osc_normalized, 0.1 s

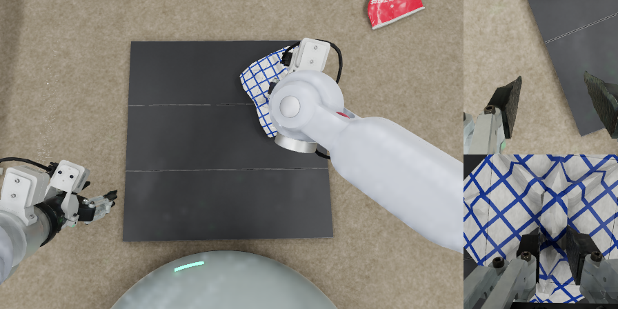R 533 -200 98, 43 -15 -89, -33 -94 0, 22. L 343 216 120, 31 -14 -94, -43 -90 0, 59. Camera 287 -38 732, 17 -3 -99, -9 -100 2

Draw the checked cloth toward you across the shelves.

[0.088, -0.039, -0.001, -0.004, -0.011, -0.024, 1.00, 0.000, 0.000, 0.000, 0.000, 0.000, 0.000, -0.19]
